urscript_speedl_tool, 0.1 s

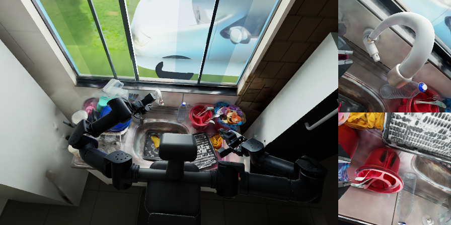R 354 1072 517, -36 56 75, -39 -82 42, 29. L -110 1006 673, 42 70 57, 52 33 -79, 9. Camera 1385, 1 85 53, 100 -1 0

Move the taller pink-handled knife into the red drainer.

speedl(in_tool([0.000, 0.000, 0.000, 0.00, 0.00, 0.00]), a=5) # right
rq_move(183) # right
speedl(in_tool([0.087, 0.112, 0.011, -0.09, 0.24, 0.20]), a=5) # left
rq_move(255) # left
